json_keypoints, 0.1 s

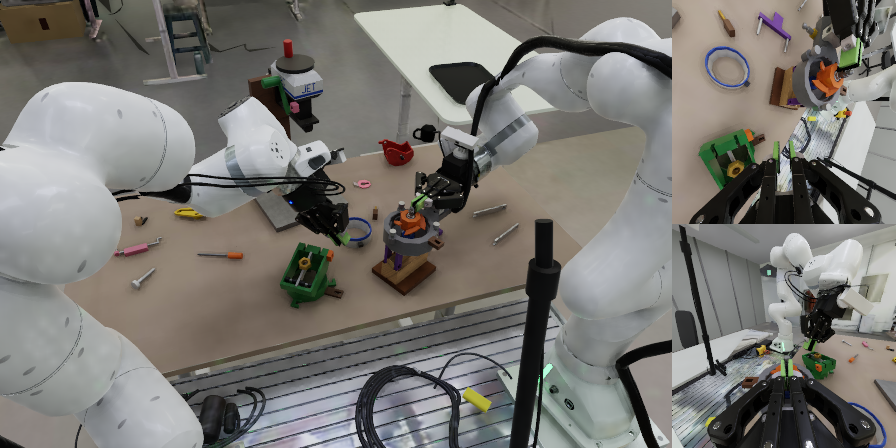R 312 -152 190, -49 87 0, 87 49 0, 5. L 301 17 147, -22 -50 -84, -65 -57 51, 18. Camera -397 231 834, 72 -21 -66, -28 -96 0
{"right": {"points": [369.9, -257.0, 190.4, 300.6, -158.1, 190.5, 322.7, -145.9, 190.4]}, "left": {"points": [327.9, 77.1, 247.5, 288.8, 6.6, 156.7, 313.1, 27.8, 137.5]}}

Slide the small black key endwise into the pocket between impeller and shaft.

{"right": {"points": [370.0, -256.9, 187.3, 302.9, -156.9, 187.4, 320.4, -147.1, 187.3]}, "left": {"points": [328.0, 77.0, 247.5, 288.7, 6.5, 156.7, 313.2, 27.9, 137.4]}}
